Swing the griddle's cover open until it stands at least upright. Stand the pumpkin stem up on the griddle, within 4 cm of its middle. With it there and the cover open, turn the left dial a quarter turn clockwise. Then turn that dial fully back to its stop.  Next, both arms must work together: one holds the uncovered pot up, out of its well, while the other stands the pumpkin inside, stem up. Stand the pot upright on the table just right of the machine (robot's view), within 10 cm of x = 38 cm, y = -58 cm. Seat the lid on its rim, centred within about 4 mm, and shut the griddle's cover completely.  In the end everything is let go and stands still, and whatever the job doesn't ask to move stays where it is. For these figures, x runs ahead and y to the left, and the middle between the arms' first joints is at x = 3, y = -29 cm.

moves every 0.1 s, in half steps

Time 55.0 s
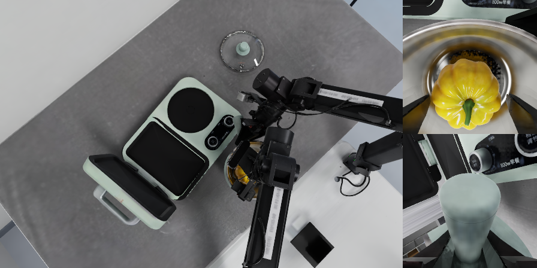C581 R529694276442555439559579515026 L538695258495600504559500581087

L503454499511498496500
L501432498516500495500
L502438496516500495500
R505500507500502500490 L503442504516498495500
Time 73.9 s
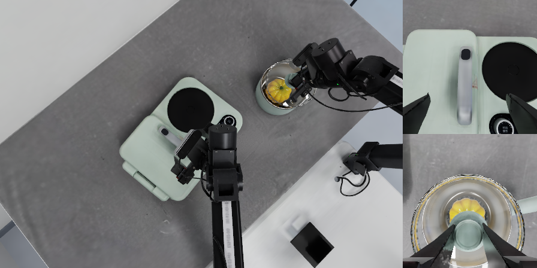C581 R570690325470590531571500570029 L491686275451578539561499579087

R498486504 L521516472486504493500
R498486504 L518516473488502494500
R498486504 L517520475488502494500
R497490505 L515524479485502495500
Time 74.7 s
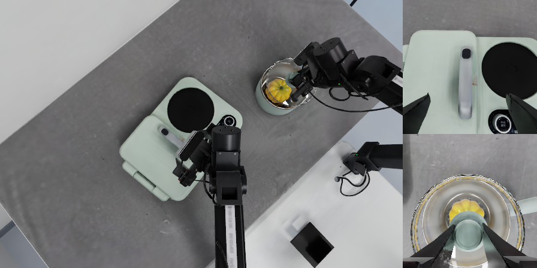C581 R570689325469590532571500570029 L492683274451578539561499579087

R497494501 L512532481486504493500
R497494501 L512532481485504495500
R497494501 L512532481486504493500
R497494501 L512530481486504493500
R497494501 L512532481485504495500
R497496501 L512532481485504495500
L512532481486504493500
L513532480486504493500
L512532481485504495500
R495510502 L512532481485504495500
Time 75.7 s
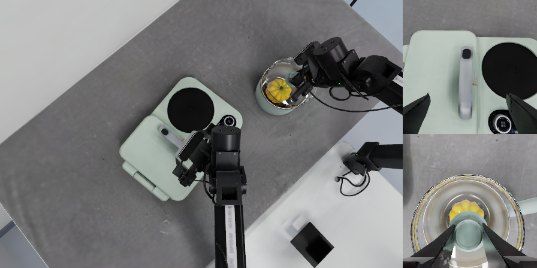C581 R570689326469589532571500570029 L492683274451578539561499579087

R494522504 L512532481486504493500
R492534503 L512532481486504493500
R493540501 L513532480485504495500
R495534502 L512532481485504495500
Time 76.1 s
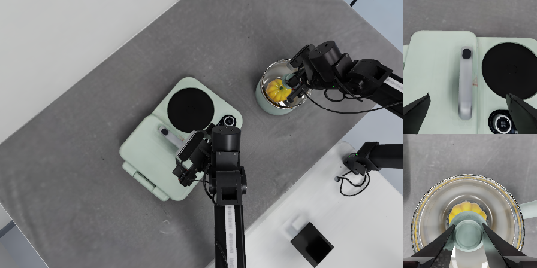C581 R569694326468589532571500570029 L492683274451578539561499579087

R497528501 L512532481485504495500
R497524501 L513532480486504493500
R500524500 L512532481486504493500
R496516504 L512532481485504495500
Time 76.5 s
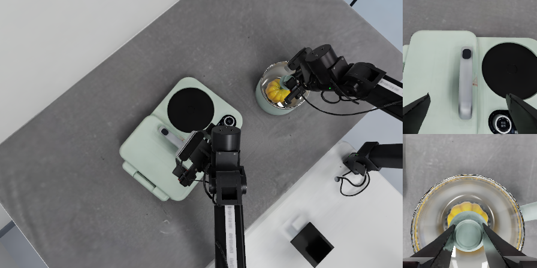C581 R568698326468589532571500570029 L492683274451578539561499579087

R492510507 L514532480485504495500
R492506498 L514532482486504493500
R494502490 L512532481486504493500
R502502487 L512532481486504493500
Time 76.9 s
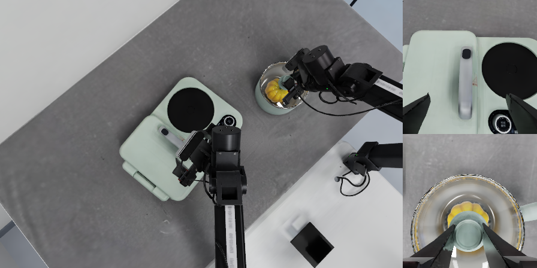C581 R568698326469589533572499570029 L492683274451578539561499579087

R511502488 L512532481486504493500
R513504496 L514532480486504493500
R516508504 L514532480486504493500
R510510507 L510526485488504496500
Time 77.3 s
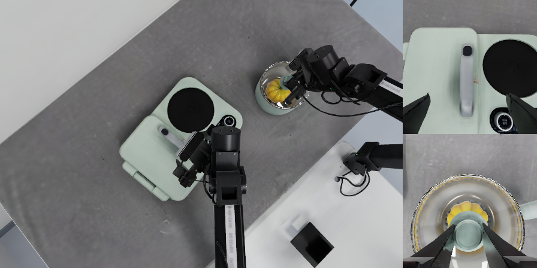C581 R569698326467588533572501570029 L493684273451579538561500579087

R504508511 L509524487489502495500
R500508504 L509522487491502495500
R496504494 L511522488491502495500
R500504496 L510522489491502495500
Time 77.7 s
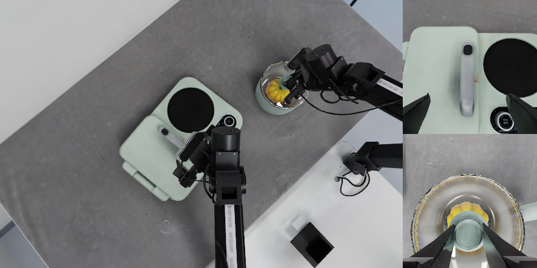C581 R568698327467589532571501570029 L493684273451579537561500579087

R502504496 L510520489491502495500
R503504499498502499524 L510520489491502495500
R503504499498502499524 L508520488491502495500
R504504497499500497519 L509520487491502495500
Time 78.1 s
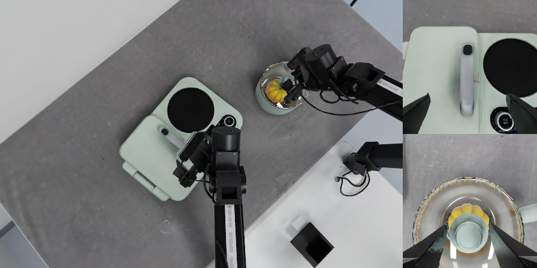C581 R568698327467588533571501570050 L493684273451579537561500579087

R506508496 L509520487491502495500
R507510495 L508520488491502495500
R507510495 L510520489491502495500
R507510495 L509520487491502495500
R511496492 L509520487491502495500
R515482488 L508520488491504495500
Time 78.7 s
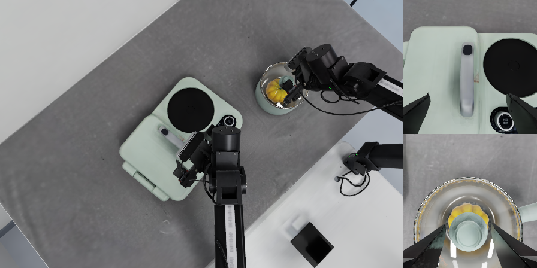C581 R568697327467589533571501570052 L493684273451579537561500579087

R522450478497500496536 L508520488491504495500
R531430471497500496536 L510520489491502495500
R529442474496500496521 L511520488491502495500
R524466479495500493500 L509520487491502495500
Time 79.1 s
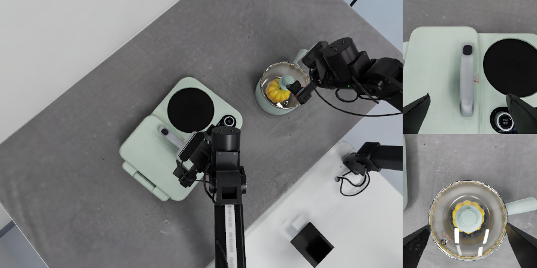C581 R571683323466588534571501570087 L493684273451579537561500579087

R517494484495500493500 L509520487491502495500
R510504489496500496500 L509520487491502495500
R505508494 L509520487491502495500
R505508494 L509520487491502495500
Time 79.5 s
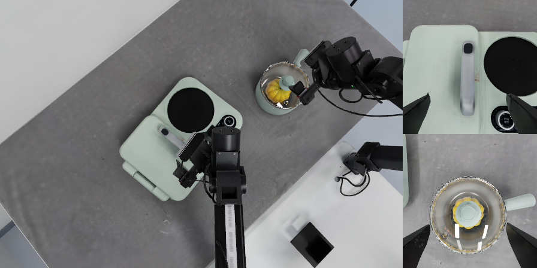C581 R572682322467588533571501570087 L493685272452580536561501579087

R504508496 L509514491493502496500
R504508496 L504510496
R504508496 L504508497
R504508496 L503506499
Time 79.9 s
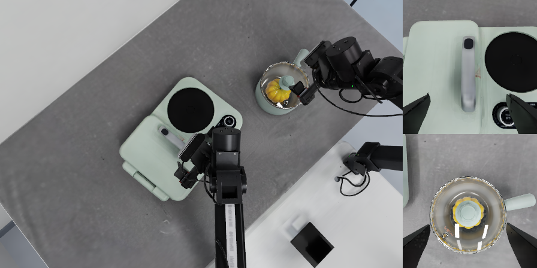C581 R572682322467588533571501570087 L494686272453581535562502579087

R504508496 L501504498
R504508496 L501506498
R504506497 L503504499
R501504498 L503504499
R501504498 L501504498
R501504498 L501504498
R501504498 L501504498
R501504498 L503504499
R501504498 L503504499
L501504498
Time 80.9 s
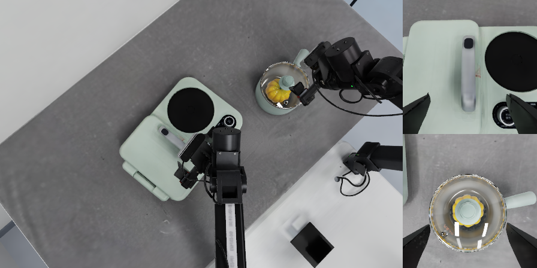C581 R573682322468589532571501570087 L494686271453581535562502579087

L501504498
L501504498
L501504498
L501504498
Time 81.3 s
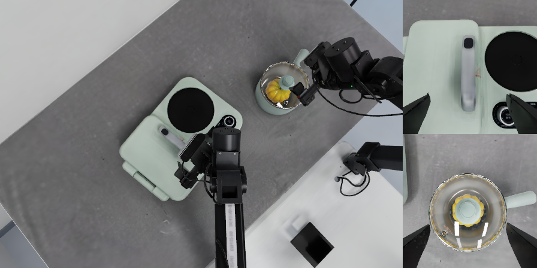C581 R573683322468589532571501570087 L494686271453581535562502579087

L501504498
hold
hold
hold
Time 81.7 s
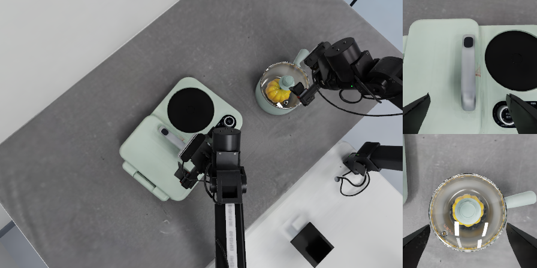C581 R573683322468589532571501570087 L494687271453581535562502578087

hold
hold
hold
hold
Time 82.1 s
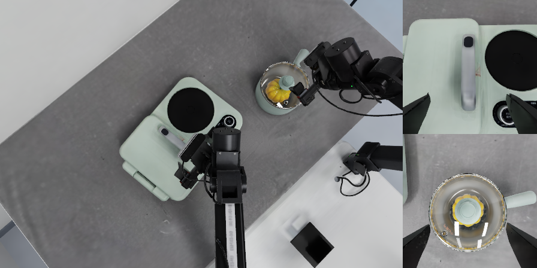C581 R573683322468589532571501570087 L494687271453581535562502578087

done
